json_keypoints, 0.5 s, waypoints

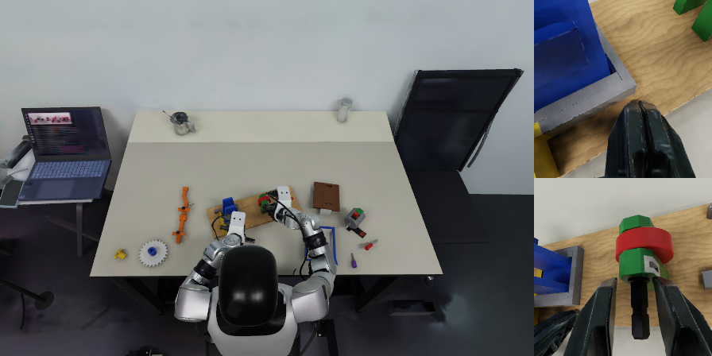R 382 -47 82, 62 47 -63, 28 -88 -37, 24. L 333 46 24, 76 -18 -62, -22 -98 2, 0. Camera -180 -18 1068, 57 -2 -82, 0 -100 2
{"right": {"points": [307.6, -103.2, 157.7, 375.6, -27.7, 90.2, 388.2, -66.8, 73.6]}, "left": {"points": [241.7, 67.9, 98.4, 331.0, 36.4, 24.0, 335.4, 55.9, 23.7]}}

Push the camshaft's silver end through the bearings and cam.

{"right": {"points": [287.5, -113.2, 171.9, 353.6, -37.9, 102.0, 366.6, -78.8, 85.3]}, "left": {"points": [237.4, 69.2, 91.1, 323.3, 39.1, 12.2, 327.9, 58.6, 12.3]}}
